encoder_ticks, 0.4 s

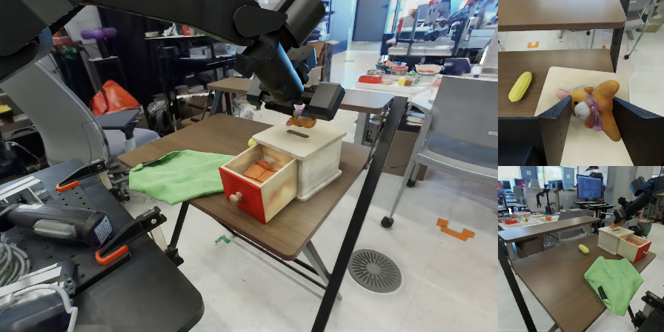R joints -19 147 131 -34 -16 -18, 624 -163 156, 67 7 -74, 9 -100 -1, 41. Camera 211 -459 341, 55 65 -52, 73 -68 -8
1833,3718,3538,1660,1862,1844,41

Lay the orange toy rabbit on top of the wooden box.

1832,3721,3514,1686,1861,1842,35
